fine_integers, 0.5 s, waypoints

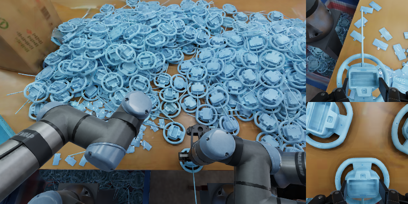R 171 -166 29, 0 -1 -100, 0 -100 1, 59. L 221 162 103, -11 40 -91, 96 28 1, 57. Camera 78 -1 750, 45 0 -89, 0 -100 0
17076,-16556,2877,31358,-33,51,5863,22063,16156,10309,-16674,-22204,-3710,5744

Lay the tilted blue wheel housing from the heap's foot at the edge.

17054,-16525,2888,31369,-24,47,1862,19531,11559,7442,-8284,-25945,-1829,1750
